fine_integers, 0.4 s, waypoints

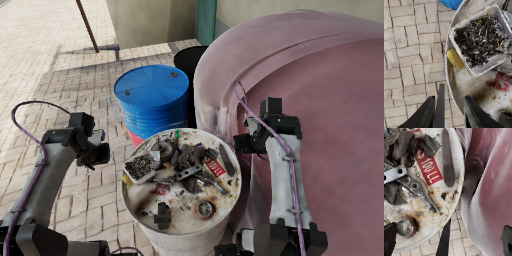R 272 -289 298, 44 3 -90, 2 -100 -2, 90. L 301 256 246, 37 1 -93, 13 -99 4, 26. Camera -128 -63 834, 70 -4 -72, -7 -100 -2
27243,-28904,29799,-30360,-198,-7097,8960,30146,25584,24638,30626,2188,5974,2567

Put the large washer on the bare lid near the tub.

27243,-28904,29799,-30360,-198,-7097,8960,35638,17607,10504,29408,9610,1502,2428
